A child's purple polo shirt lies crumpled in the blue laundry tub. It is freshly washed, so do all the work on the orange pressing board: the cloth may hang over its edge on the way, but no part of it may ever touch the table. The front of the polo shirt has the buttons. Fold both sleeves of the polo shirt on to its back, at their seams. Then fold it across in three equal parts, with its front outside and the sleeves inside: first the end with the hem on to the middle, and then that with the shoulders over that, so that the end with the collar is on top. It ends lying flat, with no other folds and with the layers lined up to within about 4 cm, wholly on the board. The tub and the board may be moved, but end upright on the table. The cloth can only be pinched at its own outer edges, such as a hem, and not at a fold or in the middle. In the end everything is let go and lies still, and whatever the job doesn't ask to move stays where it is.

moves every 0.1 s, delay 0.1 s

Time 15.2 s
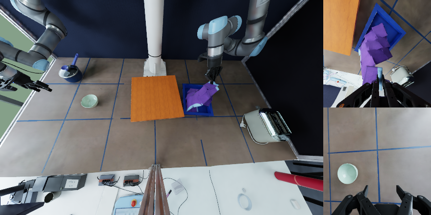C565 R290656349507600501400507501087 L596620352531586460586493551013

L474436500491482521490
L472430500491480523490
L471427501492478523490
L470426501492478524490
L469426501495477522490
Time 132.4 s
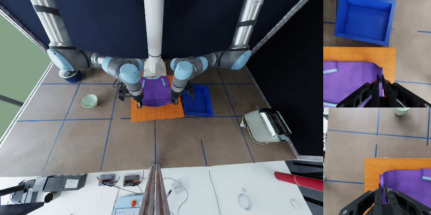C565 R471650324500600501489499599011 L529651332500600500512500401012

R494470540 L495469540
R495480533498500500490 L496479533498500499490
R496486528 L497485528
R496489525497500500490 L497488525497500499490
R497491523497500500490 L497490524497500500490
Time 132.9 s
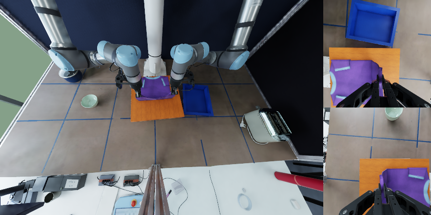C565 R469640335500600499489501599011 L528642344500600499512499401012

R497494523496500500490 L497493523496500499490
R497496524495500499490 L497495524495500499490
R497498524494500499490 L497497524494500499490
R497499524493500499490 L497498524493500499490
R497500524493500499490 L497499524493501499490
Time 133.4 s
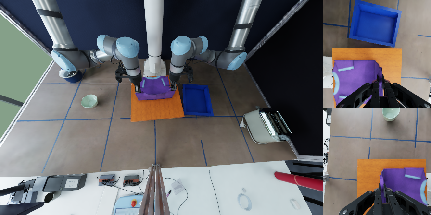C565 R468638343500600495489505599011 L527640351501600495512494401012

R498500523493500499490 L497499523493501499490
R498502523493500499490 L497502523493500499490
R498504523493500499490 L497504523493500499490
R497506523493500499490 L497506523493500499490
R497508523492500499490 L497507523492500499490
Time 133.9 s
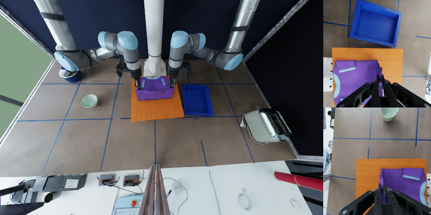C565 R467639350501599487489513598011 L527640358502599487512486402012

R497508522492500499490 L496507523492500499490
R498509522492500499490 L496507523492500500490
R498507518494500499490 L497506519493500500490
R498509518493500499490 L497507518493500500490
R498510517493500499490 L497509517493500499490
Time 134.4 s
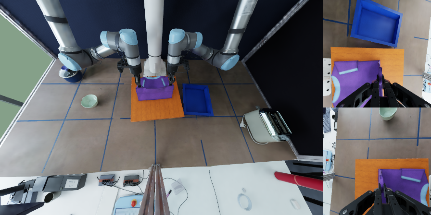C565 R466641356502598480489520597011 L526642364503598480512479403012

R498512518492500498490 L497511517492500499490
R499514519492500498490 L497512518491500499490
R499514519491500498490 L497513518491501499490
R499515519491500499490 L497514519491501499490
R499512516492500499490 L497512516492501499490
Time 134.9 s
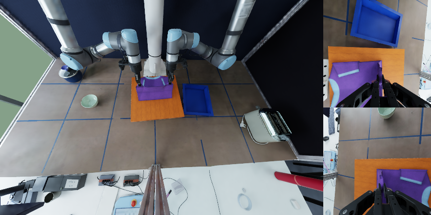C565 R466644361503596472489528595011 L525646370504596472511471405012

R499513516492500499490 L498513515492500499490
R498514515492500499490 L498513515492500499490
R498516515492500499490 L498515515491500499490
R498517515491500498490 L497516515491500499490
R499518516491500498490 L497517515491500499490
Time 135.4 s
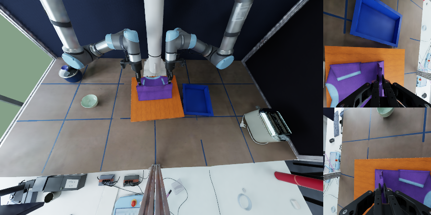C565 R465649366504593464489536593011 L525650374505593463510463408012

R499518516491500498490 L497517515491500499490
R499515513493500499490 L498514513492500500490
R499516512493500499490 L498514512493500500490
R499517512493500499490 L498515512493500500490
R499518512493500499490 L498517512493500500490
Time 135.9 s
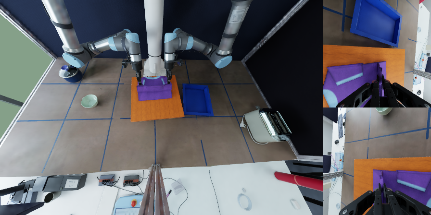C565 R465654370505590456490544589011 L524655378506589456510455411012

R499520512493500499490 L498519512493500499490
R499521512493500499490 L498520512493500499490
R499519511494500499490 L498518510493500499490
R499519510494500499490 L498519510494500499490
R499520510494500499490 L498519509494500499490
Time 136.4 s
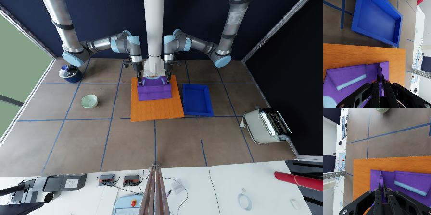C565 R464659374506586450490551586011 L524661382506586449510449415012

R499521510494500499490 L499520509494500499490
R499522510494500499490 L499521509494500499490
R499520509495500499490 L499519508495500499490
R500515506497500499538 L499514506496500500539
R500510504498500500538 L499509504498500500539
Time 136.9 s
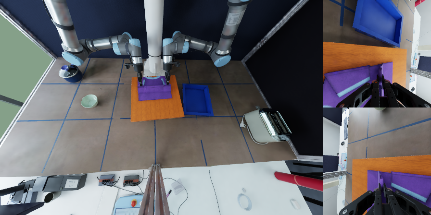C565 R464665376506583445491556582011 L523667385507583444510444418012

R500506502499500500538 L499504502499500500539
R500503501499500500538 L499502501499500500539
R500502501500500500526 L500501500500500500532
R500501501500500500512 L500500500500500500517
hold
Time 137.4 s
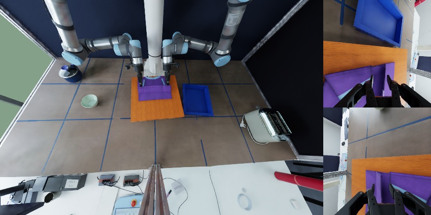C565 R464667377506582443491557582050 L523668385507582443510443419049

hold
hold
hold
hold
hold
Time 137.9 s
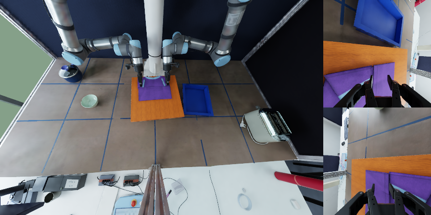C565 R464667377506582443491557582049 L523669385507582443510443419050

hold
hold
R499485506508500501500 L499485506507500501500
R498471512516500502500 L498470513515500502500
R498456518523500503500 L496456519523500503500
R498446522528500503500 L496447524528500504500
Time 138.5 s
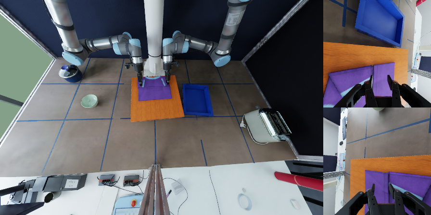C565 R464665379506585448490552585049 L523666387507585448510447416050

R498456519522500502500 L497457520523500504500
R498468513516500501500 L498469514516500503500
R499480508509500501500 L498482509509500502500
R500489504504500500500 L499491504504500501500
R500494501 L499496502
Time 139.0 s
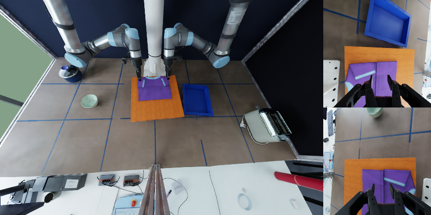C565 R463654383504594467489533594049 L523655392505594466511466407050

R500497500 L499498501
R500498500
hold
hold
hold
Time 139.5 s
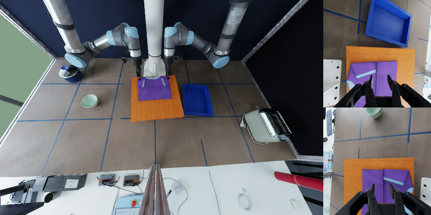C565 R463652384504595468489532594049 L523654392504594467511467406050

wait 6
L495512517507504500500
L483535555520512500500
L473553593533520501500
L471555603535522501500
L477542584528517501500
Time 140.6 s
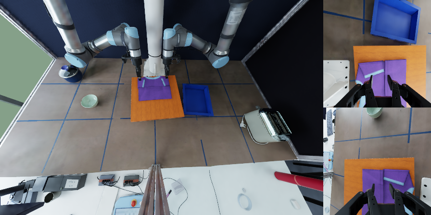C565 R463652384504595468489533594049 L519661402502598480504480402050

L485526557519511501500
L492513532510506501500
L497506516505503501500
L499503507503502500500
L500501503
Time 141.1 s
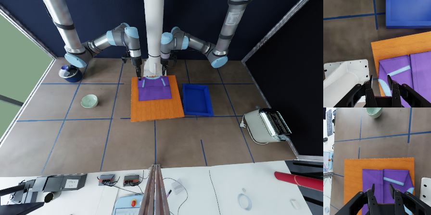C565 R463652384504595468489532594049 L515669419500600499492499400050

hold
hold
L500499498
L500499498
hold
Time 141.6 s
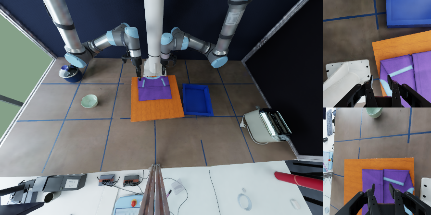C565 R463652384504595468489532594049 L515669420501600501491501400050

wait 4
R501512518506496502500
R500535558519487505500
R496555599531479508500
R496550592528481507500
R493545590527482507500
R494530562519487504500
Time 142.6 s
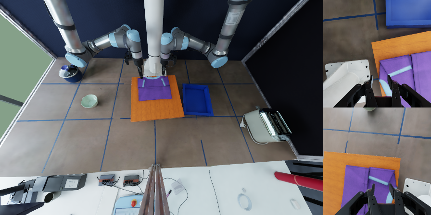C565 R463662401502599486476514596049 L515669420501600500491500400050

R496519541512492503500
R497511523507495502500
R498506512504498501500
R499503506
R499502504
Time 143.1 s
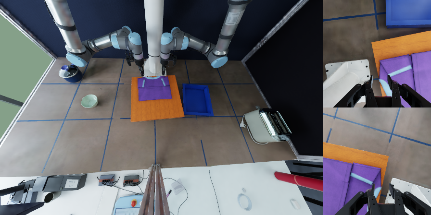C565 R463668413500600499467501595049 L515669420500600500491500400050

R499501502
hold
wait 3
R500503496 L501503498499501500500
R500505494499499500500 L501505497499502501500
R500507492 L502507496
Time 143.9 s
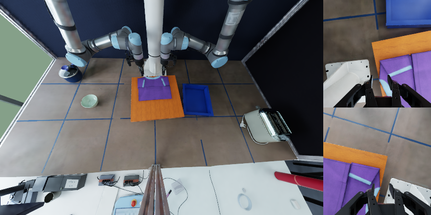C565 R462668414500600501467499594049 L515669420500600500491500400050

R500508491 L502509495499503501500
R500508491499498500500 L503509494500503500500
R500508491 L503508494500503500500
R499507492 L503508494500503500500
R500507493 L502508496
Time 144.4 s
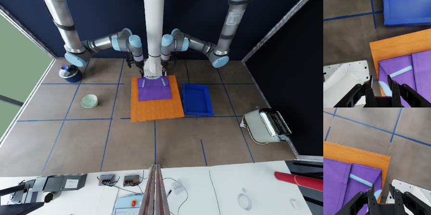C565 R462671411500600500466500594049 L515671419500600500488500401050

R500507495 L501508497
R500506497 L501507498
R500506498 L501507498
R500505499 L501507499
R500505499 L501506499
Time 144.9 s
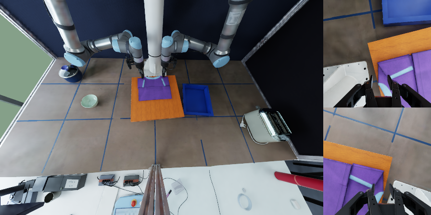C565 R462673410500600500465500594049 L516673418499600500486500401050

R500505499 L500506499
R500505499 L500505499
R500504499 L500505499
R500504499 L500505499
R500504500 L501505499
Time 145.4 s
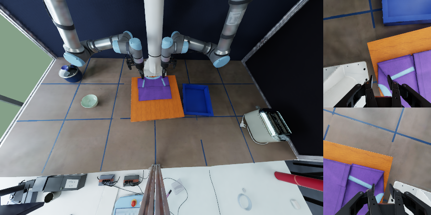C565 R462674410500600500465500594049 L516675418499600500486500401050

R500504500 L501505499
R501504500 L501505499
R501504500 L500505499
R501504500 L500505500
R500504500 L500504500
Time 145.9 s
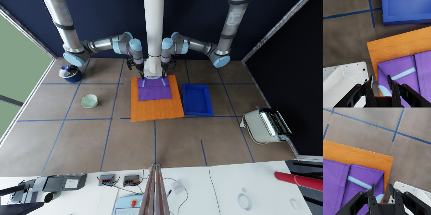C565 R462675410500600500465500594049 L516676418499600500486500401050

R500502500500500500460 L500503500500500500460
R500501499500500500460 L500502500500500500460
R500500499500500500460 L500502500500500500460
L500501500
R501500499500500500465 L500501500500500500460
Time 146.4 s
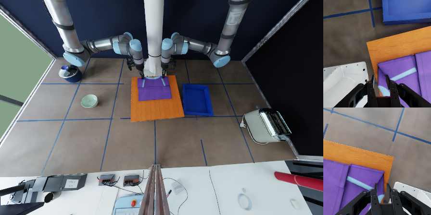C565 R462676410500600500465500594020 L516677418499600500486500401026

R501500499500500499480 L501500500500500499474
R501500500500500499488 L501500499500500499488
R501499500500500499488 L501500499500500500489
R500500500500500500488 L500500499500500500489
hold
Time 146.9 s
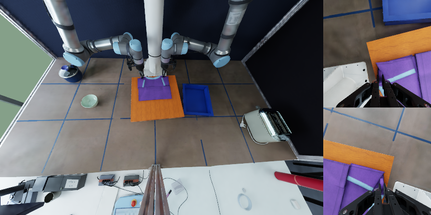C565 R462676410500600500465500594011 L516677418500600500486500401012

hold
R500486498 L501485497
R500473497 L501471495499499499490
R501459492500502500490 L502457490
R502449487 L501447487500498500490
R503444481500504500490 L502442481500497500490
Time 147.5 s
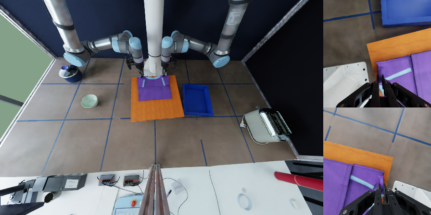C565 R462671409500600500466500594011 L516672417501600500486500401012

R504441476500504500490 L503440476500496501490
R504440469500505500490 L503439469500495501490
R505440464500506500490 L504439464500494501490
R506443457500507500490 L505442458500493500490
R507446452500508500490 L506444453500492500490
